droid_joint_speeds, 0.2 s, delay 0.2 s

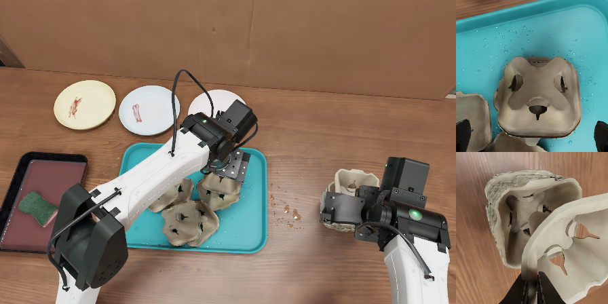R joints -13 74 61 -52 1 -98, 293 -324 182, 40 -13 -91, 91 -6 41, 8. L joints -36 124 110 -62 -8 -24, 399 -12 127, 26 -4 -96, -20 -98 -2, 86. Camera 51 -42 847, 47 2 -88, 7 -100 2

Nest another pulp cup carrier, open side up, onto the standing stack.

[0.00, 0.02, 0.02, -0.01, 0.01, -0.01, 1.00, -0.01, 0.01, 0.02, 0.00, -0.03, -0.01, 0.08]
